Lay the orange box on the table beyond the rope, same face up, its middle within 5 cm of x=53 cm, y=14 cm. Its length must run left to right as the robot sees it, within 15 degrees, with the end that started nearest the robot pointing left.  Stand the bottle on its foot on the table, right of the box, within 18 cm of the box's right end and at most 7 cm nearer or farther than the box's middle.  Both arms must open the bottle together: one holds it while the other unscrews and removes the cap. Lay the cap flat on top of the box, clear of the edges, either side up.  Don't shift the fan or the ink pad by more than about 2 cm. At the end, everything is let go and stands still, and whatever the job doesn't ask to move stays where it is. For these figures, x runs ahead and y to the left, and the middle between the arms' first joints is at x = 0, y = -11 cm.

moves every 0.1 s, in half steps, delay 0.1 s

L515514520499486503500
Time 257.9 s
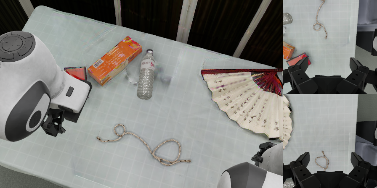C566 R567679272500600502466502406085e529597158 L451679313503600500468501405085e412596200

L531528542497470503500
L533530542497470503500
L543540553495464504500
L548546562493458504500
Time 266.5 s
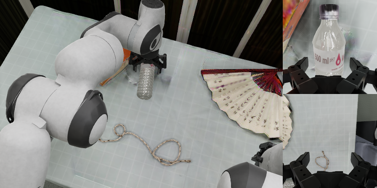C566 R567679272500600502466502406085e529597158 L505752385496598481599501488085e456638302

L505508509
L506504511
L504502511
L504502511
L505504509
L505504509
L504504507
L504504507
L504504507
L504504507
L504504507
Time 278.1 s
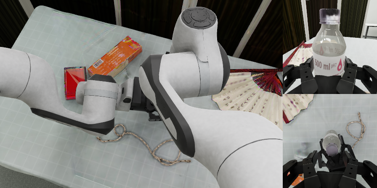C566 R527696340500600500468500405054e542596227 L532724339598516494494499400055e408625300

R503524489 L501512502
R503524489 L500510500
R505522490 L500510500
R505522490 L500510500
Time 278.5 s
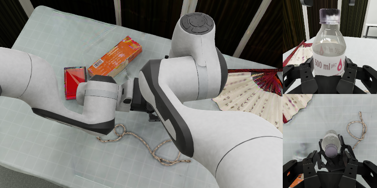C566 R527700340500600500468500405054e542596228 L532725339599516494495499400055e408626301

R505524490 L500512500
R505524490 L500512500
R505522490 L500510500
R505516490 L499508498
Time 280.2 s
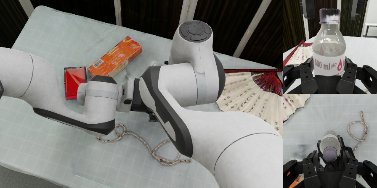C566 R527705339500600500468500405054e542597229 L532727339599516494494499400055e408627302

R503494497 L498506501
R503494495 L498506501
R503494495 L498506501
R503494495 L498506501
R503494495 L498506501
R503494497 L498506501
R503494497 L498506501
R503494497 L498504501
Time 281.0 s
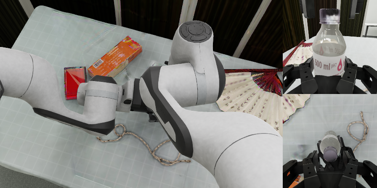C566 R528705339500600500468500405054e542597229 L532727339599516494494500400055e408627302

R501496497 L498504501
R501498497 L498504501
L498504501
L498504501
R501498497500500500460 L498504501
R499498498500500500460 L498504501
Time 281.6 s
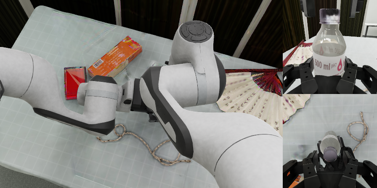C566 R528705339500600500468500405052e542597229 L532727339599516494493500400055e408627302

R499498498500500500460 L498504501
R499498498500500500460 L498504501
R499498498500500500467 L498504501
R499498498498500501472 L498504501
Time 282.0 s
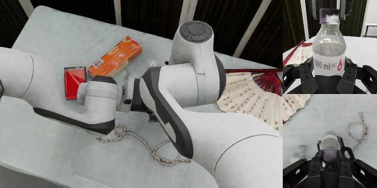C566 R528704339500600500468500405028e542596229 L532727339599516493493500400055e408627302

R499498498498500501472 L498504501
R499498498498500501472 L498504501
L498504501
L498504501
L498504501
L498504501
R499498498498452501490 L498504501
R499498498498408501490 L498504501
R499498498500412500490 L498504501
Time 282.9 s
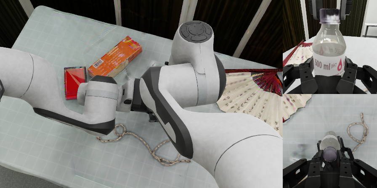C566 R528704339500600500477500403028e542596229 L532727339599516493493500400055e408627302

R500498500500392500490 L498504501
R500498500500376500490 L498504501
R500498500498396501490 L498504501
R500500500498386501490 L498504501
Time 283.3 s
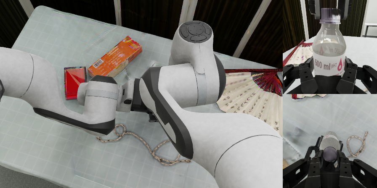C566 R528704339500600500528500404028e542596229 L532727339599516493493500400055e408627302

R500500500498370501490 L498504501
R500500500498356501490 L498504501
R500500500498386501490 L498504501
R500502500498380501490 L498504501
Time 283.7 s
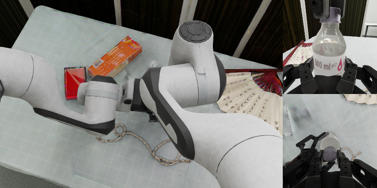C566 R528704339501600500578500438028e543596228 L532727339599516493493500400055e408627302

R500502500498366501490 L498504501
R500504500498354501490 L498504501
R500506500498386501490
R500510500496380501490
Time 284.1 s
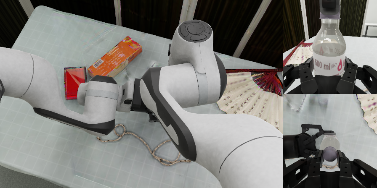C566 R528703339501600501600499495028e544596228 L532727339599516493493500400055e408627302

R500510500496366501490
R500504500496396501490
R500498500497434503490
R498490501497464503490
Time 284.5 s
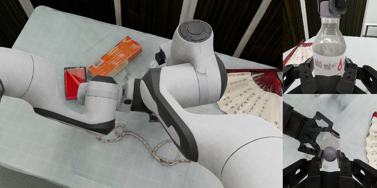C566 R528703339501600501588499547028e544596228 L532727339599516493493500400055e408627302

R498480501497480503490
R498470501497488503490
R498460501497492503490
R498460501499494503490
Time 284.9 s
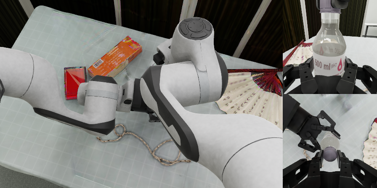C566 R528701339501600500584499555028e544596227 L532727339599516493493500400055e408627302

R499462503499494504490
R497474503499494504490
R497484503498494507490
R495492504498494507490
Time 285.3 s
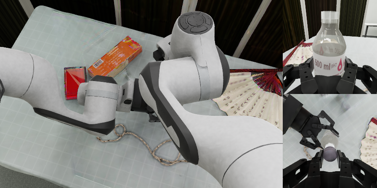C566 R528696338503600501583497555028e544595225 L532727339599516493493500400055e408627302

R495496504498496507490
R495498504498496507490
R495498504498496507490
R493498504498496507490
R493498504498496507490
R493498504498496507490
R493498504498496507490
R493498504498496507490
R496498506498496507490 L498502501
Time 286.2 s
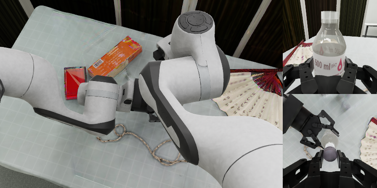C566 R528695338503600500583498556028e544595225 L532727339599516493493500400055e408627302

R496498506500496506490 L498502501
R498500507 L498502501
R496502506 L498502501
R496504506 L498502501
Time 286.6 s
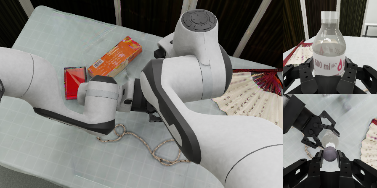C566 R528695338501600500582499557028e544595225 L532727339599516493493500400055e408627302

R495504504 L498502501
R496504506 L498502501
R496504506 L497502499
R497504505 L497502499
R497504505 L497502499
R497504505 L497502499
R496504506 L497502499
R496504506 L497502499
R496504506 L497502499
R497504505 L497502499501498502530
R497504505 L497502499501498502530
R497504505 L497502499501498502530
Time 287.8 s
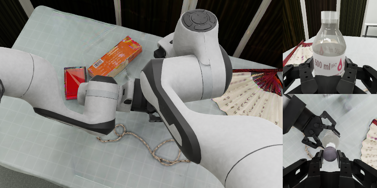C566 R528695338501600500582500557028e544595225 L532727339598516493493500400059e408627302

R497502505 L499498498500500500523
R497502505 L505492496500500500514
R497502505 L507490496500500500505
R499502504 L507490496
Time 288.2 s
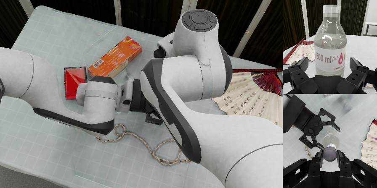C566 R528695338500600500582500558028e544595225 L531729340598517494494500400085e408628302

R499502504 L507490496
R499502504 L507488496
L507488496
L506488498
L506488498
L506488498
L491486499
L477482501501500497500
L456478502
L439474501
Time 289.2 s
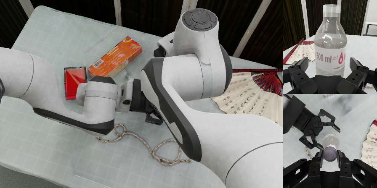C566 R528695339500600500582500558028e545595226 L530729340598517494494500400085e407628302

L417468498
L403464492
L403464488
L401466495492502507500
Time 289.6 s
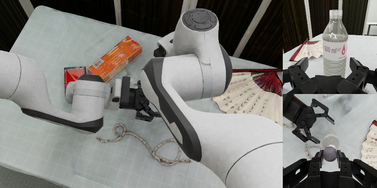C566 R528695339500600500582500558028e545595226 L520728343599516496496502400085e402626299

L403468501488498515500
L429472496490500514500
L446476508487494523500
L455484517482490534500
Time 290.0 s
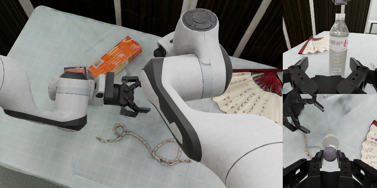C566 R528695339500600500582500558028e545595226 L508726347598520499499500400085e400620294

L458490531478484543500
L457496542478482549500
L459496547479480551500
L458496552479478551500
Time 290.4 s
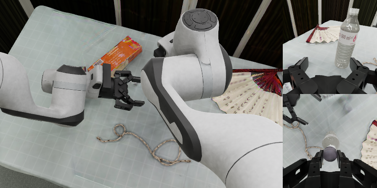C566 R528695339500600500582500558028e545595226 L502727354593537504507492401085e404613290

L459496554478476549500
L458496556478476549500
L458498556478474549500
L456498559478474549500
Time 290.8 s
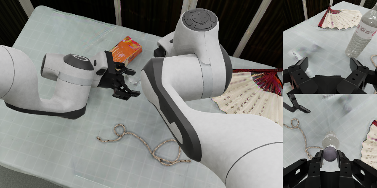C566 R528695339500600500582500558028e545595226 L496729363580559509521487403085e413608286

L459496560480472547500
L459496560480472547500
L459496560482472546500
L459494560482470546500
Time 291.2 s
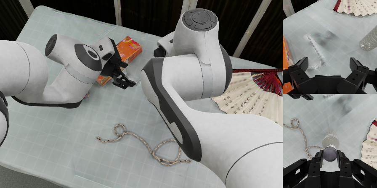C566 R528695339500600500582500558028e545595226 L489732373562578511535485407085e421607286

L461494561481470544500
L461494561481468544500
L463494561481468544500
L463498559478470543500
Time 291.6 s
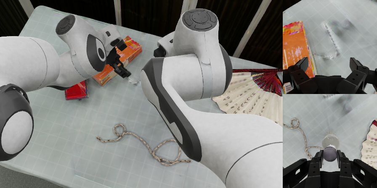C566 R528695339500600500582500558028e545595226 L482733382540591511549489414085e430608287

L466502558480470540500
L470506554482474535500
L474508549485476530500
L484508533488482521500
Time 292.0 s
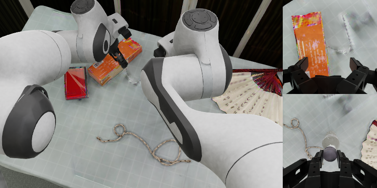C566 R528695339500600500582500558028e545595226 L477733390520598507560494420085e437611289

L486506528489482518500
L489504523489484516500
L488500521491484516500
L490498520490486514500
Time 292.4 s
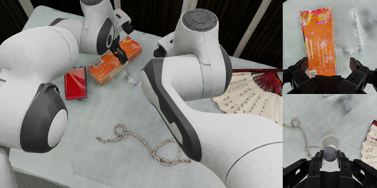C566 R528695339500600500582500558028e545595226 L475734395510599504564497424085e441615292

L489496518492486513500
L489496516492486513500
L487496517492486515500
L491496511493488511500
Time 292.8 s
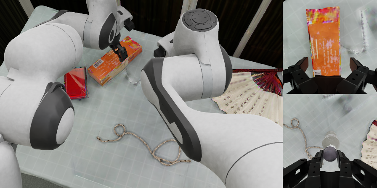C566 R528695339500600500582500558028e545595226 L473735397504600502567499426085e443618294

L496496508494490508500
L499496503495490504500
L497494499497492503500
L497492497497492503500
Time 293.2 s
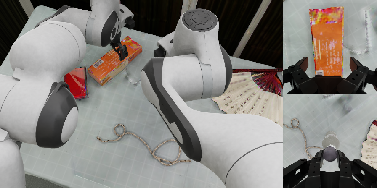C566 R528695339500600500582500558028e545595226 L473735399502600501568500427085e444620295

L497492497497492503500
L497490497497492503500
L496492495497492503500
L496492495497492503500
L496492495497492503500
L496492495497492503500
L496492495497492503500
L497492497497494503500
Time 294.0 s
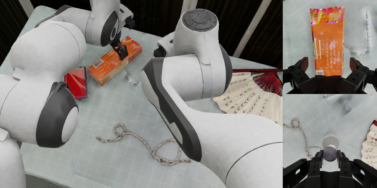C566 R528695339500600500582500558028e545595226 L473735399501600501569500427085e444620295

L499492496
L499494498
hold
hold
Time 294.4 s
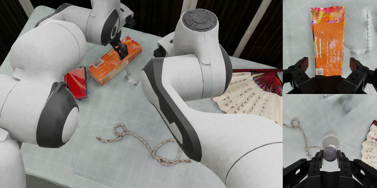C566 R528695339500600500582500558028e545595226 L472734399500600500570500429085e444620295

hold
L500514500
L501528504500498500500
L503546508
L504556511502496499500
L505564515
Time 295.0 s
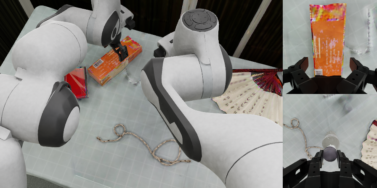C566 R528695339500600500582500558028e545595226 L472737398499600498571499429085e444621296

L505562515
L505554515
L504536513
L506528513
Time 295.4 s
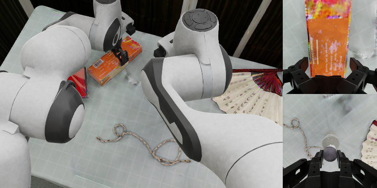C566 R528695339500600500582500558028e545595226 L472746398499600498571499430085e445625299

L506522513
L506522513
L506524513
L506524511
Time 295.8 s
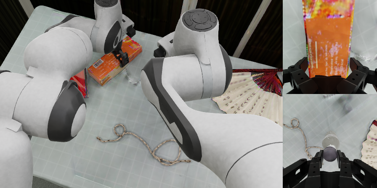C566 R528695339500600500582500558028e545595226 L472749399499600498571500430085e446627300

L506526511
L506522511
L506516511
L506510511
